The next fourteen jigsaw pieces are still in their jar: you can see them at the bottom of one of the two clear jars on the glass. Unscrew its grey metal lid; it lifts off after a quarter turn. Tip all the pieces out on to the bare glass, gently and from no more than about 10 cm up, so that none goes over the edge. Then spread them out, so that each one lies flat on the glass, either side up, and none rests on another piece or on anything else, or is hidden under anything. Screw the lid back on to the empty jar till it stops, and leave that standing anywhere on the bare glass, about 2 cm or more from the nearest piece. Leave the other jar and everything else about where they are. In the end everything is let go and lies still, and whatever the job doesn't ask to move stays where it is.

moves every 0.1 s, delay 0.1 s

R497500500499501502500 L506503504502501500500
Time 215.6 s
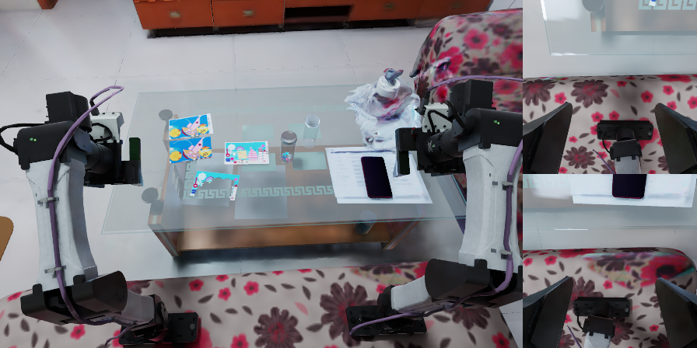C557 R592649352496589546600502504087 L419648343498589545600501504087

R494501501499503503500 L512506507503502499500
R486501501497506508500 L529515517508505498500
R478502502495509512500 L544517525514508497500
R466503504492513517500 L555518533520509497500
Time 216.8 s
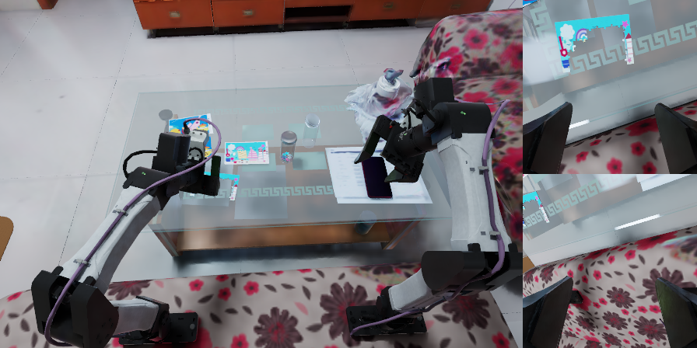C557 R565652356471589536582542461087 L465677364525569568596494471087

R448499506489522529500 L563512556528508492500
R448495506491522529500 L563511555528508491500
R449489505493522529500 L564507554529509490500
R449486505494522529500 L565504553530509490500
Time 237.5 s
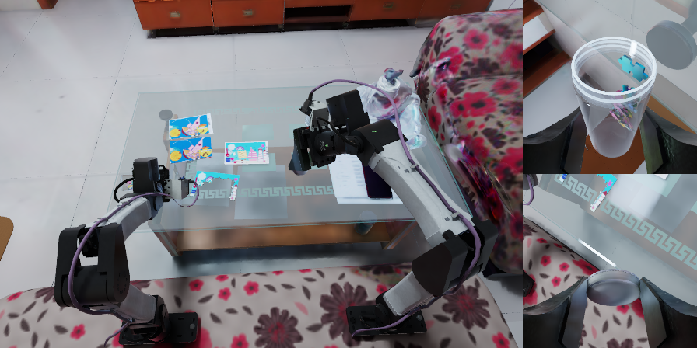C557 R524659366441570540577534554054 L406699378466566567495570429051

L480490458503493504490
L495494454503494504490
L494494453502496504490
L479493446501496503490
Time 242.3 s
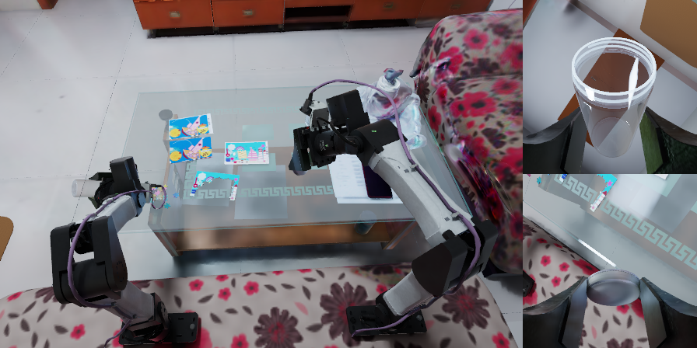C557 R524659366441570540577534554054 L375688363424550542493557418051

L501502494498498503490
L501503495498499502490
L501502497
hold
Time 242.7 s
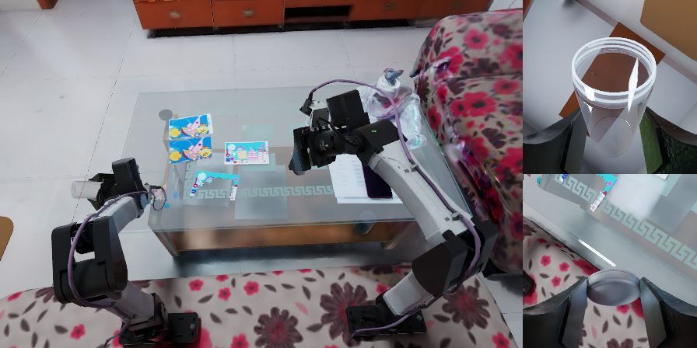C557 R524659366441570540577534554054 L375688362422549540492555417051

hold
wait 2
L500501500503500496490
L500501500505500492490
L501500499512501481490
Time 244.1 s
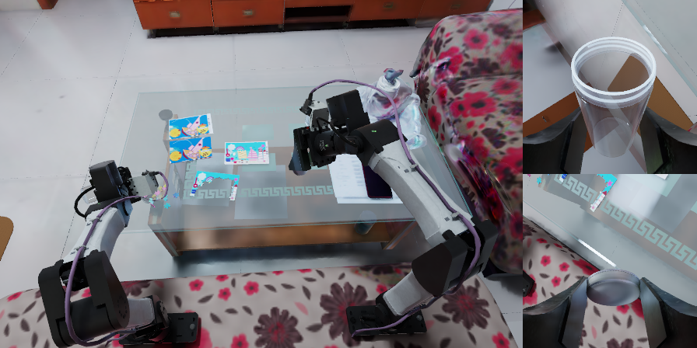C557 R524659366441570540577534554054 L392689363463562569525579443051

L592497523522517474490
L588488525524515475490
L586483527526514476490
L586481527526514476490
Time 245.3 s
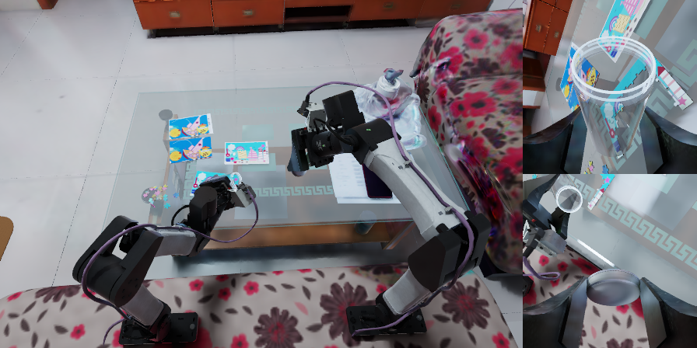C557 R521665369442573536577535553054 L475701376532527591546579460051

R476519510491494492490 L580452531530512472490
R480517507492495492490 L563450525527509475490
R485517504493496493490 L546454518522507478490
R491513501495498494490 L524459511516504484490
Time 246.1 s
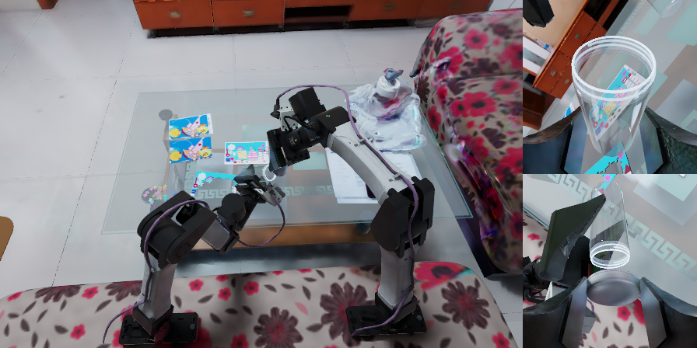C557 R511677375445580524576536553054 L498694383545496589559576473051

R499497499 L508480505505502493490
R499497499 L507483504504502494490
R499496499 L505491502502502497490
R499496499 L503497500
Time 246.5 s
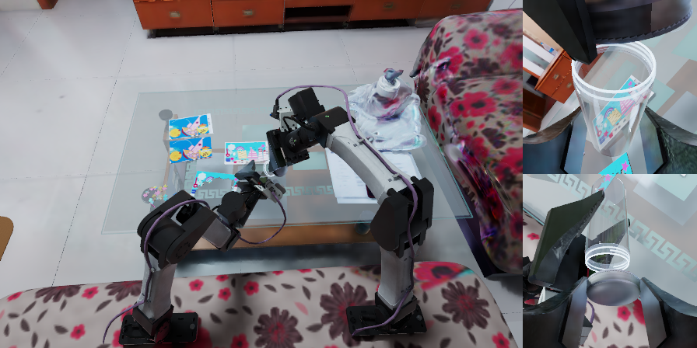C557 R511677375445580524577536553054 L499689385545490589564573476051

R499496499
R500497498
R501499498
R502501498
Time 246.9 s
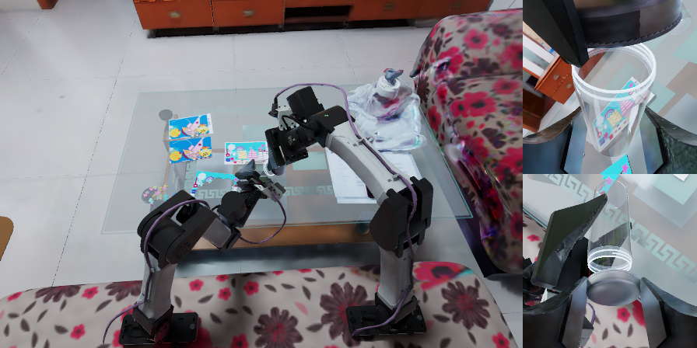C557 R510675376446580525577535554054 L499689385545490589564573476051

R502501498
R501501498
hold
hold
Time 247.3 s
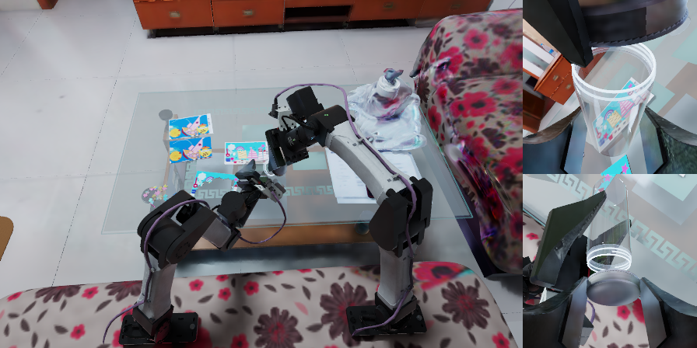C557 R510676375447581525577535553054 L500689385545490588564573476051

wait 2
R495501501
R490501502
R488502504
R489504505
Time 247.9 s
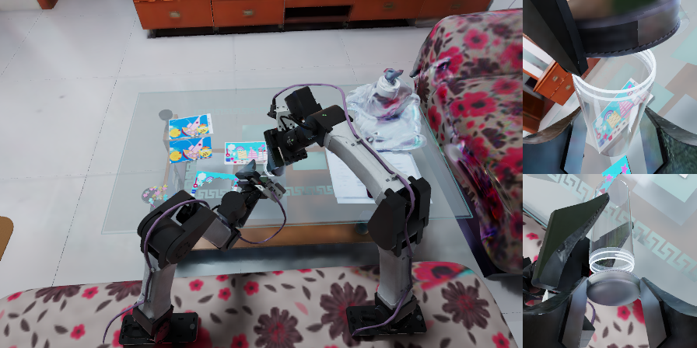C557 R508676376446581524576534555054 L500689385546490588564573475051

R493505505
R495505506
R494503506
R493502506
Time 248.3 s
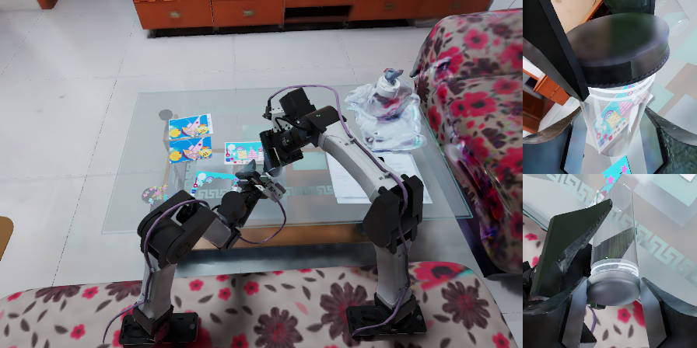C557 R507678376447582523577534554054 L500690385546490588564573475051

R493502506
R493504505
R493505504
R493505502
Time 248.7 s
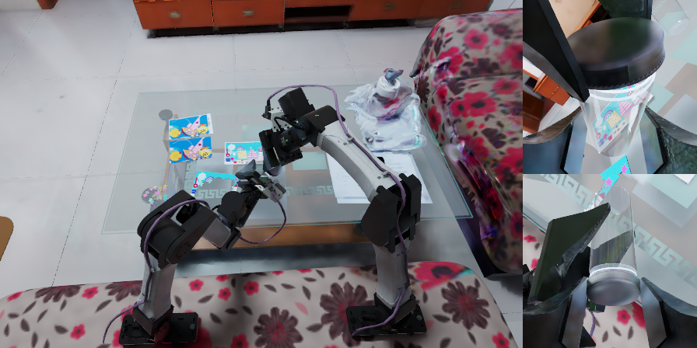C557 R507679377448582524577534554054 L500690385546490588564573475051

R495505500
R496506499
R496507497
R498505495501501502490
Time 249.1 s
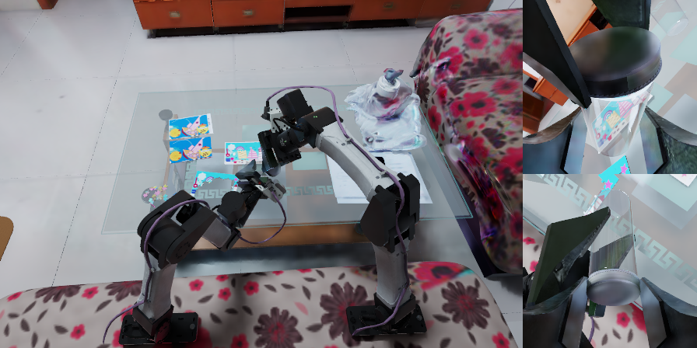C557 R506680378447581525577533554054 L500690384546491588563573475051

R498503495503502504490 L499498501
R498499495505503506490 L499494501502499498490
R497495496507503507490 L499489500504499497490
R496494496507504508490 L499488500504499497490
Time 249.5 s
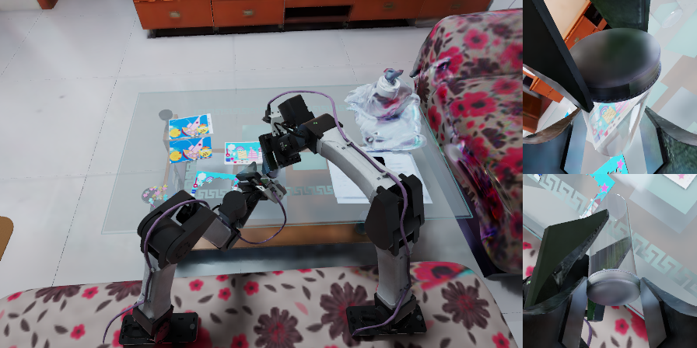C557 R506683378446579529577533554054 L500692384546495588561574472051

R495494498507504508490 L499488500504500497490
R495494499508504508490 L499489500504500497490
R495494500507503507490 L499490500504500497490
R496494501506503506490 L499492500503500498490
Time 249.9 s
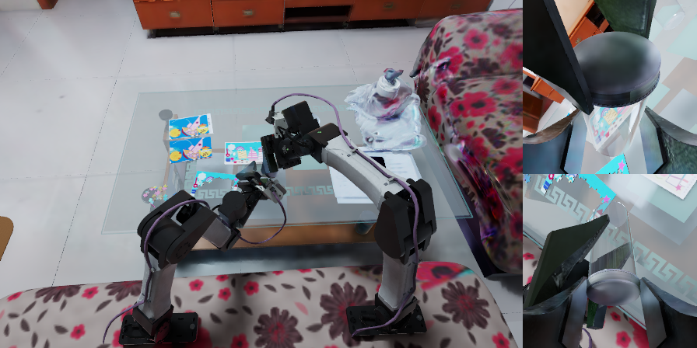C557 R505682378442573537577534554054 L500691385546492588562574474051

R497496500504502504490 L499494500
R498497500503502503490 L500496500
R498497499502502503490 L501496500
R499497499502501502490 L501496499
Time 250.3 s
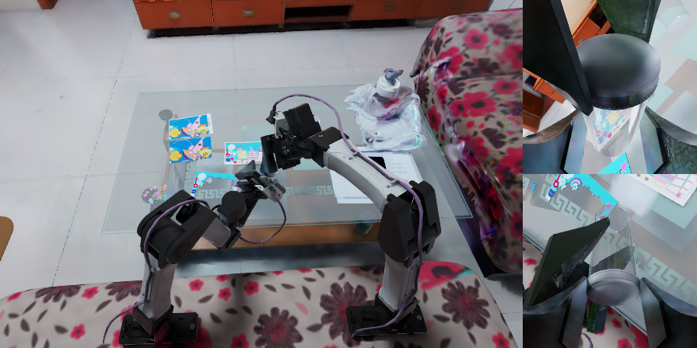C557 R505681379441571539577534554054 L499691385545492589563573475051

R499497498 L502496499
R499497498 L502496499
R499497498 L502496499
R500498498 L502497499
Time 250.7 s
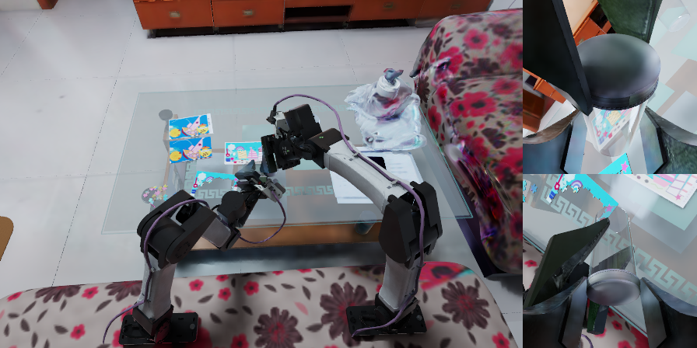C557 R505681379441570540577534554054 L499690385545491589563573475051

L502498499
L502499499
L502499499
hold
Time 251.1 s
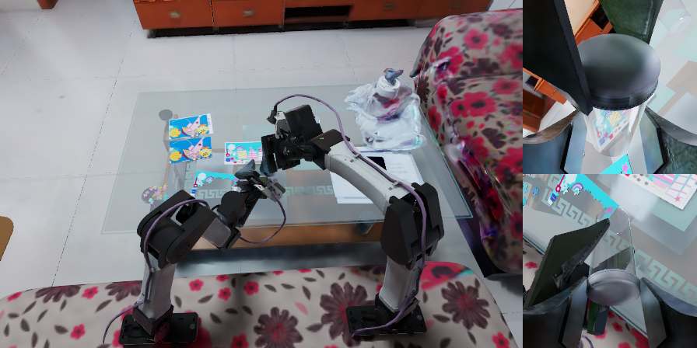C557 R505681379441569541577534554054 L499690385545490589564573476051

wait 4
R501501500495506503490
R502501500490511506490
R503501500484517510490
R502502501479522514490
R502502501475526517490
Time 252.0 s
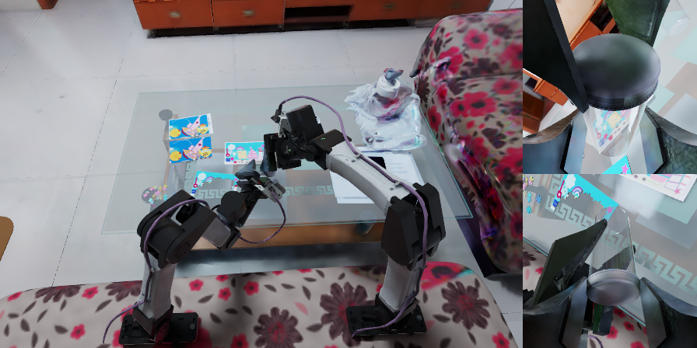C557 R505681379442570542581544539054 L500690385546490588563573475051

R502503501472529519490
R502504501470532520490
R501504501468533521490
R501504500467534521490 L498501501
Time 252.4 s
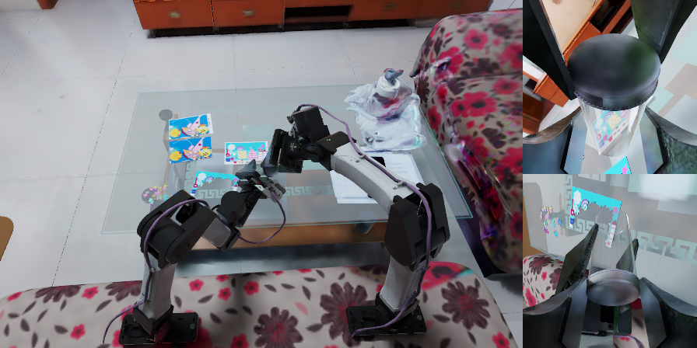C557 R506681379441569542577564501054 L500689385547490588563573475051

R501504500467534522490 L498501501
R501504500467534521490 L498501501
R500504500468533521490
R500504499470531520490 L498501501
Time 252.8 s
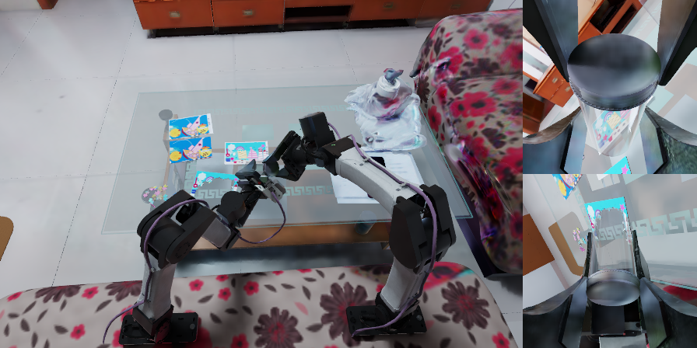C557 R507682378441569542555572459054 L500689385547490588563573475051

R500504499471530519490 L499502501
R500504500474527516490 L499502501
R500504500476524515490 L499502501
R499504500482517511490 L499502501
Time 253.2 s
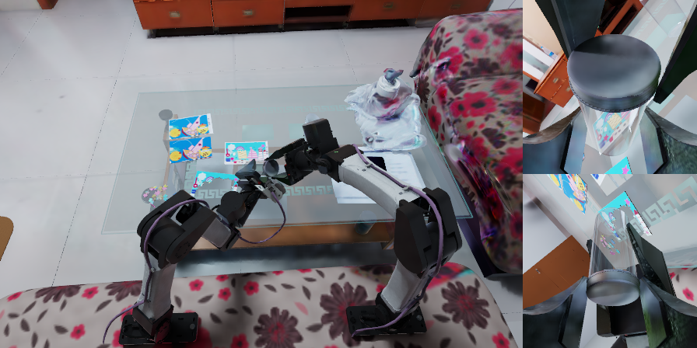C557 R507682378441568543530568433054 L500689385547489588563573475051

R499503501486512508490 L499502501
R499501502489509506490
R500500502491507505490
R500500502492506504490
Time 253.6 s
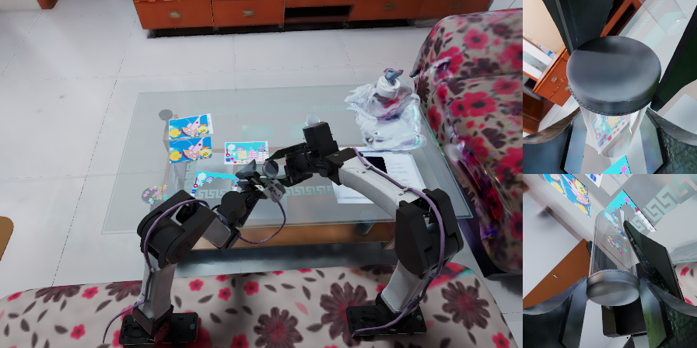C557 R507683377441569543524565428054 L500690385547490588563573475051

R500500502492506504490
R500500502493505504490
R500500502494505503490
R500500502496503502490
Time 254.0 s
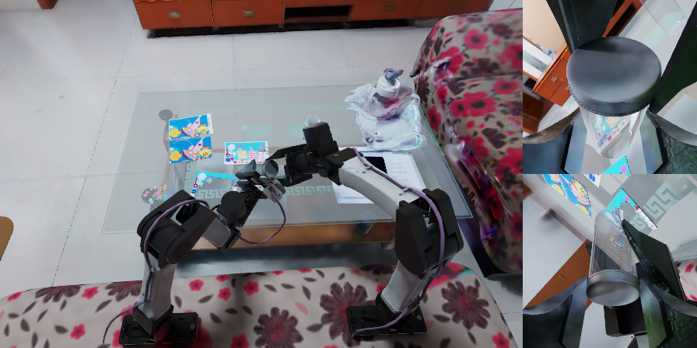C557 R507683377441569542520563425054 L500690385546490588564573475050

R500500502498502501490
R500501502
R500500502
R500500502
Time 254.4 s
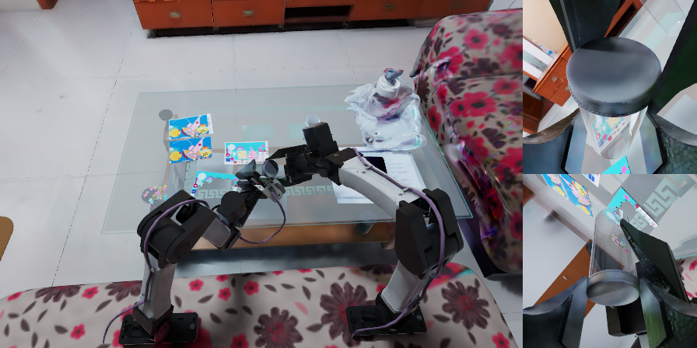C557 R507683377441569541518561423054 L500689385546490588564573475050

R500500502500500500514
R499500502500499500508
R499501501501498499505
R499499500504496498500 L500510500496500502490
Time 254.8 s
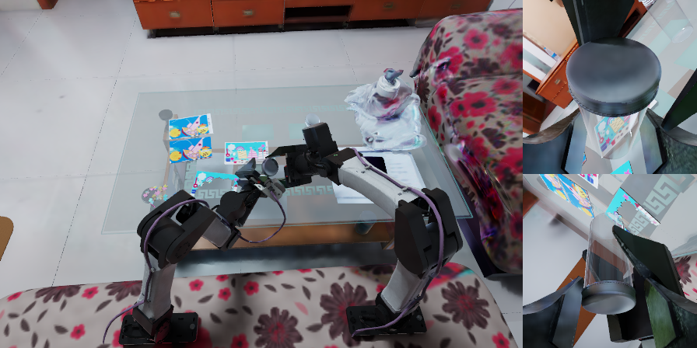C557 R507683378441569541514558420062 L500687385546486588565572478050

R500499499505495497500 L500512500496500503490
R501500499505496498500 L500513500495500503490
R501500499504496498500 L500513500495500503490
R501499498504497498506 L500513500495500503490
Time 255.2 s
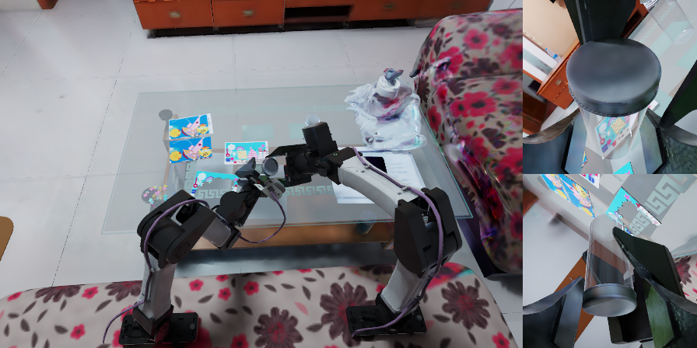C557 R507683378441569541515559421062 L500686385546485588566572478050

R502497498503497499506 L499512500495500503490
R506493496502499499505 L499512500496499503490
R509489494 L499510500496499502490
R515479489502498500500 L499506500
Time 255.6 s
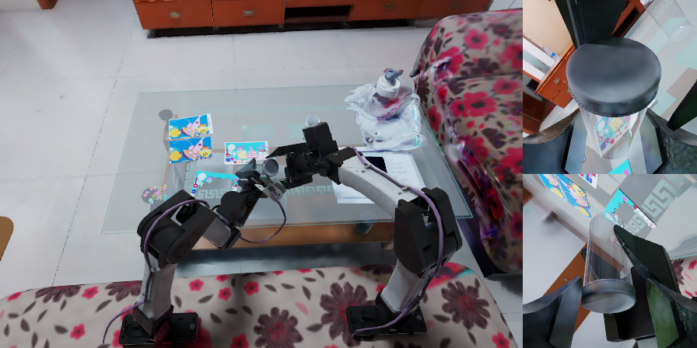C557 R507684377441571540519560422068 L500688385546488588564573476050

R521468486504497500500 L499504500
R526459482509492498500 L499502500
R527454480513488496500
R528459483514485491500 L500499500499500497490
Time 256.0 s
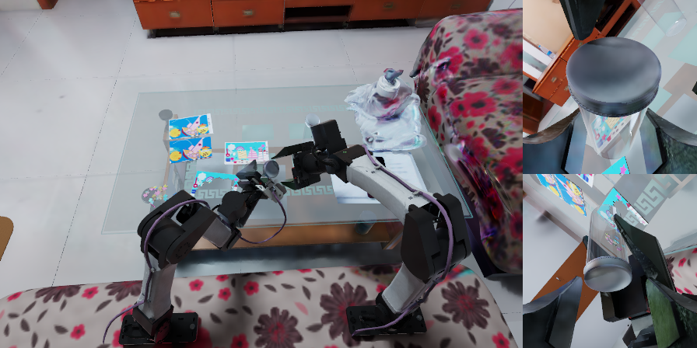C557 R514678373442571539526562426068 L500690385546491588563573474050

R530465486513483487500 L503500500497501495490
R539469487514480480507 L509502500492503489490
R548472484514476475506 L515503500488505484490
R554474482515474471507 L520501500485507478490
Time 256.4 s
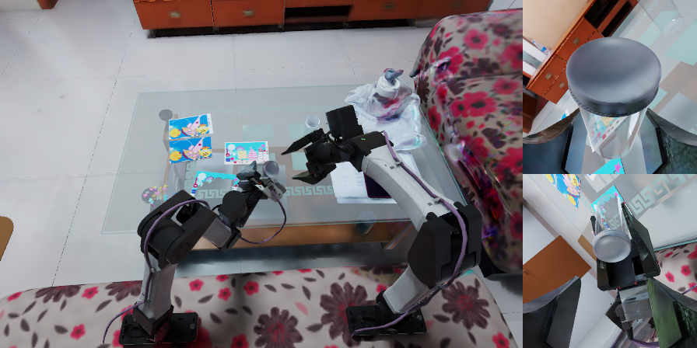C557 R523668372446575539549566442074 L501692385547494588567568469050

R559480482515473467500 L525499500483508475490
R560487481513473464505 L527498499482509473490
R562490481512473463500 L529497498482510472490
R563493483511473462505 L531497496482512472490
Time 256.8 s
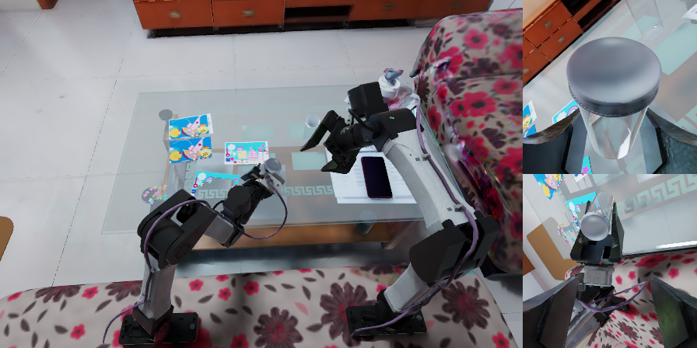C557 R538657369458581541579555471079 L506695386548500587578545457050

R564493484511474462500 L532497495481512472490
R564491485512474461506 L532501495481512472490
R564488486513474462500 L531506495481512472490
R558487488512477466500 L525516495486510479490
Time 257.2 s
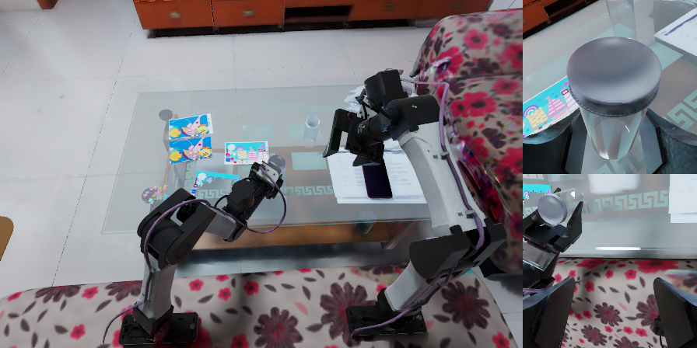C557 R554654366476587542596527501085 L513695385555501584583516446050

R553484489512480470500 L518529496489508486490
R537483490510487479500 L512534496493506493490
R524483491508493487500 L509524497497505495490
R515485493506498493500 L508507498502504494490
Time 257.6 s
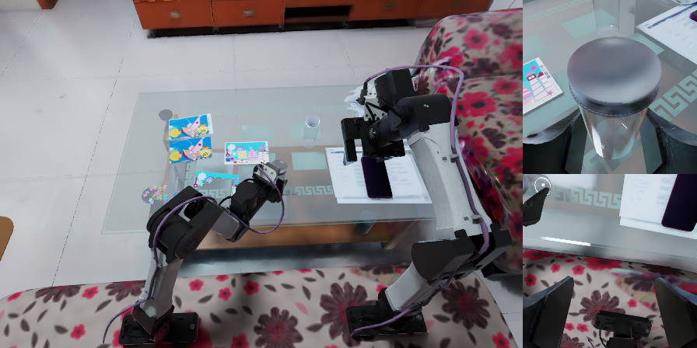C557 R565653364487589544598504520085 L515705384557507582582503442050

R511488495505501496500 L508501499503504495490
R510488495505503497500 L507501499502504496490
R509488495505503498500 L507501498502504497490
R508489496504503499500 L507501498501504497514
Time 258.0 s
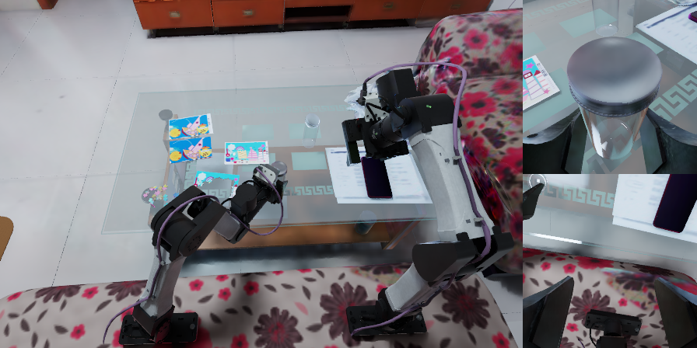C557 R566652364489588545598501522085 L516705385558505582582503442050

R505493497503502499500 L506502498501504497500
R503498499 L506502498501504497512
L505502499501503497500
L503500500501502498517
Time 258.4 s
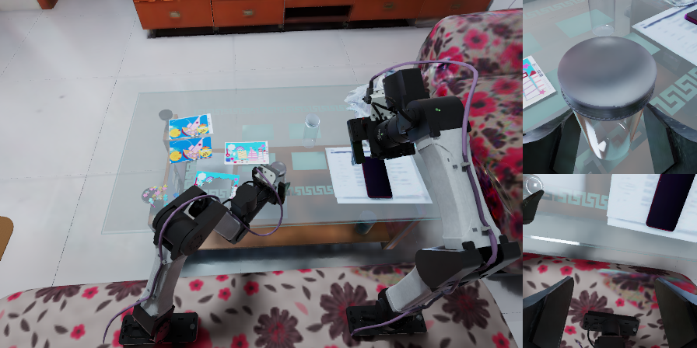C557 R568650363491587548598499520085 L517706384560504580580501440063

R498502501 L502498500501501499517
R498502501 L498496498500501500512
R498502501 L495496495
R499502501 L489492487497500502505
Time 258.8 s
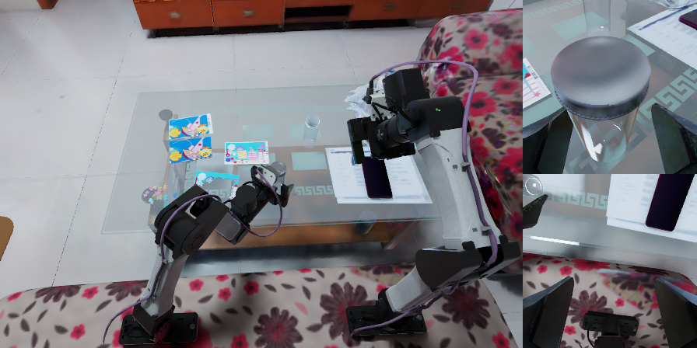C557 R568650363491587548598499520085 L518705384561503579579501439081

R499502501 L483488479496499503500
L476478470493499506505
R499501500 L473471467491499507500
R499501501 L463473467484497510500
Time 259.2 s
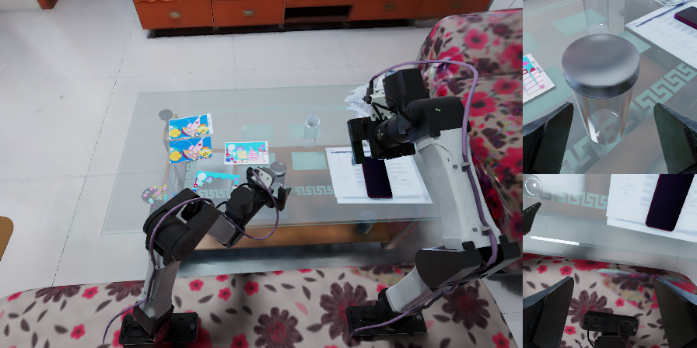C557 R568650363491587548598499520085 L513698377561505579579501439086

L453483468477494513500
L437506476469490514500
L422527483463486515500
L415545487458483515500
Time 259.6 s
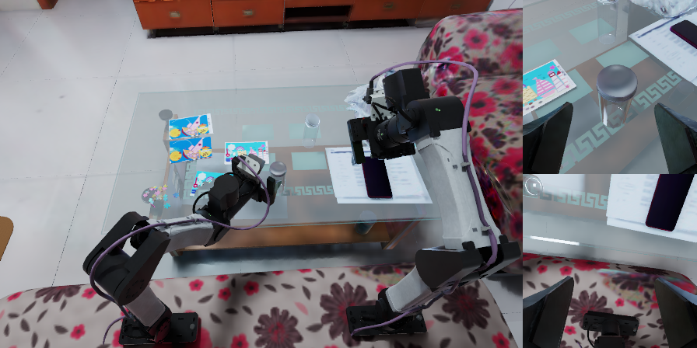C557 R568650363491587548598499520085 L499683374555518582583497445086

L416545486457483513500
L421532484459484510500
L422521482462484509500
L423517479462484508500
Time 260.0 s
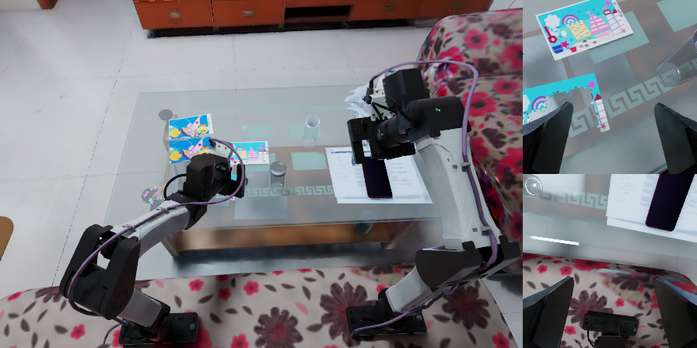C557 R568650363491587548598499520085 L473692378535551579593490466086

L424517476462484507500
L425520474461484507500
L426527471458485507500
L427531467457486507500
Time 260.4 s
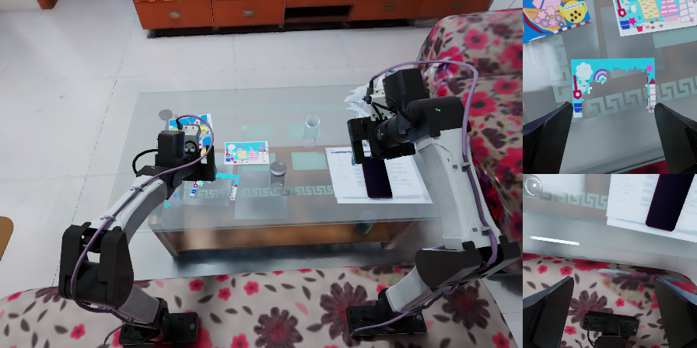C557 R568650363491587548598499520085 L449690382516571568599488489086

L427527465457486506500
L430522464458487506500
L433518463459487506500
L449516461465490506500
